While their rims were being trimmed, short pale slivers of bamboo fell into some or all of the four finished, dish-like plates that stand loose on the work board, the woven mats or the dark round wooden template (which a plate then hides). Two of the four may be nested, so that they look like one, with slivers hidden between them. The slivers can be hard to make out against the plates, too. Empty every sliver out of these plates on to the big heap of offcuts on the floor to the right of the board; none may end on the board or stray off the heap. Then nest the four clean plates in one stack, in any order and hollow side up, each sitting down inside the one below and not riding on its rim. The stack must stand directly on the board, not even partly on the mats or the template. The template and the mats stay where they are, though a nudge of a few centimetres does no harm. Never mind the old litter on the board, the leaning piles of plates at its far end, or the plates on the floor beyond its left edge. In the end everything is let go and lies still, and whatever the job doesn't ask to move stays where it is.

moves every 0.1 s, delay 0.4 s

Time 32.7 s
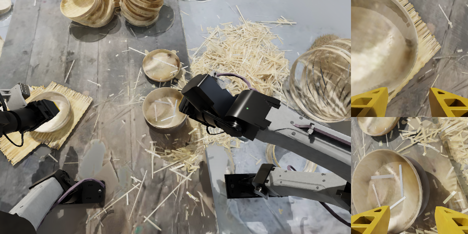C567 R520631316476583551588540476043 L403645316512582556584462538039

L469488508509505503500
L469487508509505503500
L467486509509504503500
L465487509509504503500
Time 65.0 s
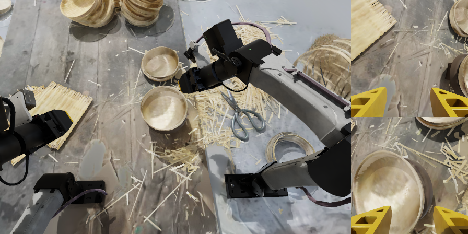C567 R516630334447583518579541546039 L429621299515576563586459529041

R500497501
R500498501
hold
hold
R499511501
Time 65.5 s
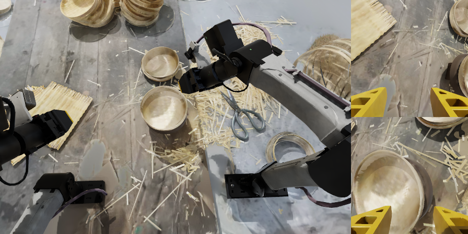C567 R516630333447582518579541546039 L429621299515576563586459529041

R499520502
R500522499
R499521498
R496518499
R496517498
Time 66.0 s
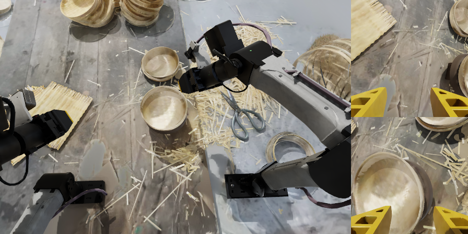C567 R516631334446582520578541547039 L429621299515576563586459529041

R496516497498501498495
R496516496497501498495
R495516496497501498493
R495517497497501498495
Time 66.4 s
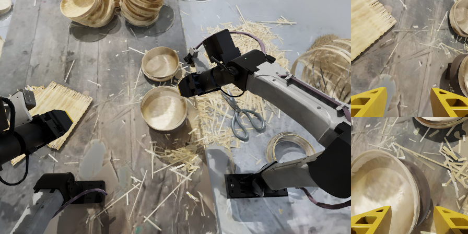C567 R516636334445581521578541547039 L429621299515576563586459529041

R494518496498501497500
R494519496497501497500
R496517496497501497500
R497514498497501497500
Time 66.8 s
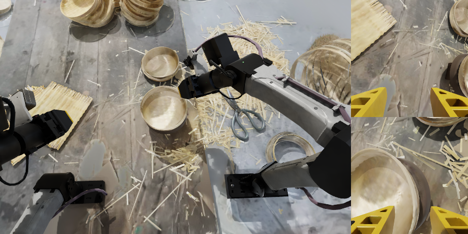C567 R515638334445581521578541547032 L429621299515576563586459529041

R498513499497501497500
R498512499497501497500
R498512499497501497500
R498512499497501497500
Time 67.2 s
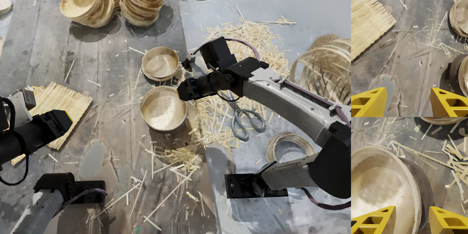C567 R514640333445581521578541547031 L429621299515576563586459529041

R498509499498501498500
R499505500
R499502500
R500502499
hold
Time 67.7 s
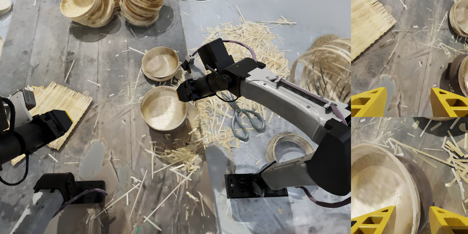C567 R514642333446582519579541546031 L429621299515576563586459529041

hold
hold
hold
hold
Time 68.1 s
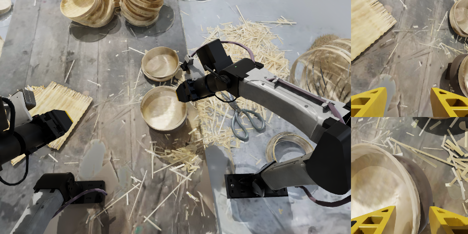C567 R513643333447582519579541546031 L429621299515576563586459529041

R500500500500499500495
R500500500500499500495
R499500500500499500492
R500499500500500500492
R500499500500500500492
R500499500500500500492
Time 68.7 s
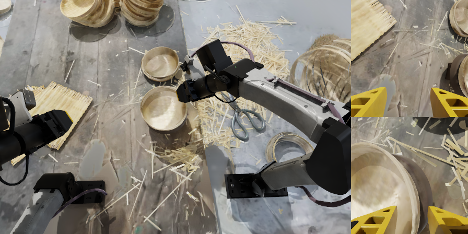C567 R514643333447582519579540545027 L429621299515576563586459529041

R500499500500500500493
R500499500500500500494
R499499500500500500495
R499499500500500500495
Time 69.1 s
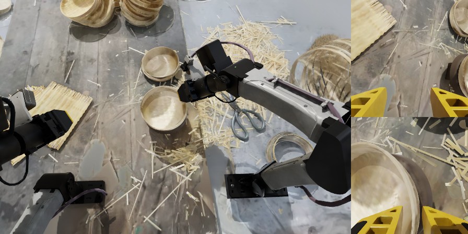C567 R514643333447583519579540545016 L429621299515576563586459529041

hold
hold
hold
hold
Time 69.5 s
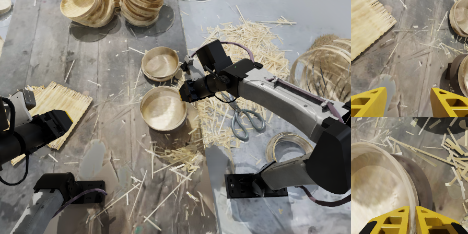C567 R513643332447583519579540545003 L429621299515576563586459529041

R498488504503500502500
R497477506506500504500
R497459505506500504500
R498442504505500504500
